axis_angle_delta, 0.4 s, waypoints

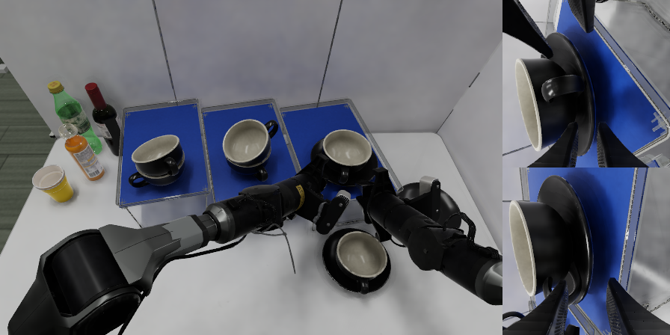R 366 -220 181, 82 18 -55, -53 -16 -84, 28. L 391 -136 182, 61 -58 -54, -38 38 -84, 14. Camera 1 8 732, 61 0 -79, 0 -100 0

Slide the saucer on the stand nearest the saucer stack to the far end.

right position: -1.2 0.1 0.7; rotation: -0.72 0.13 0.68 20.0; gripper: 9.6
left position: -5.9 -0.9 0.2; rotation: 0.30 0.51 0.81 5.4; gripper: 1.4
